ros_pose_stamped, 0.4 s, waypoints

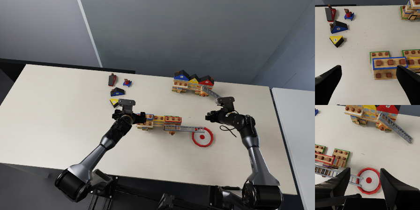R 346 -218 247, 57 25 -78, 24 -96 -14, 56. L 314 199 215, 65 0 -76, -1 -100 0, 97. Camera -120 43 1056, 51 3 -86, 10 -99 3
right_pose: {position: {x: 0.3457, y: -0.2180, z: 0.2470}, orientation: {x: -0.940, y: -0.093, z: -0.312, w: 0.105}}
right_gripper: {position: 0.0555}
left_pose: {position: {x: 0.3142, y: 0.1989, z: 0.2153}, orientation: {x: 0.938, y: -0.004, z: 0.347, w: 0.001}}
left_gripper: {position: 0.0973}

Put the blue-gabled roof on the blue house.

right_pose: {position: {x: 0.3457, y: -0.2181, z: 0.2469}, orientation: {x: -0.940, y: -0.093, z: -0.312, w: 0.104}}
right_gripper: {position: 0.0554}
left_pose: {position: {x: 0.4191, y: 0.3192, z: 0.1802}, orientation: {x: 0.944, y: 0.138, z: 0.296, w: -0.045}}
left_gripper: {position: 0.0974}
